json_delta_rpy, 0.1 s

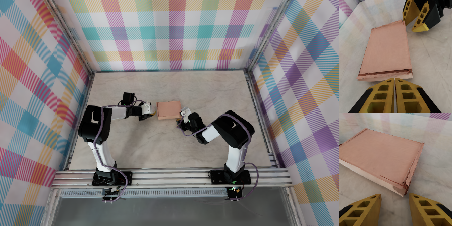R 344 -68 25, 72 46 -52, 54 -84 0, 37. L 370 100 57, 22 -82 -54, -96 -8 -27, 0. Camera -162 0 963, 50 0 -86, -1 -100 -1

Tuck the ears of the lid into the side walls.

{"left": {"rotation": {"roll": 0.3, "pitch": 0.1, "yaw": 0.0}}}
